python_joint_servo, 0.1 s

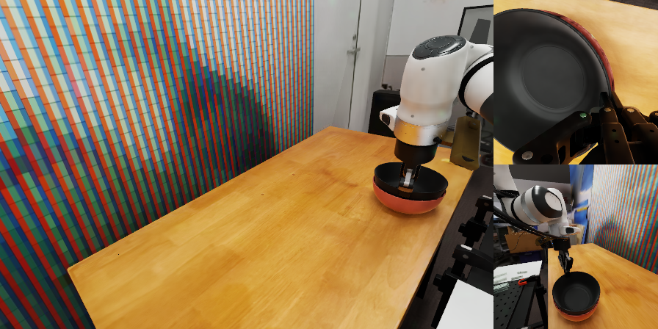R joints 4 4 7 -159 -45 158 39, 365 60 81, 7 -24 -97, -26 93 -25, 5. Camera 177 685 454, 71 -55 -44, -64 -76 -8
arm.servo_j([0.063, 0.067, 0.129, -2.768, -0.794, 2.765, 0.677])
arm.gripper.move(0.005)

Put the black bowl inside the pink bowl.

arm.servo_j([0.065, 0.073, 0.130, -2.763, -0.795, 2.763, 0.683])
arm.gripper.move(0.000)
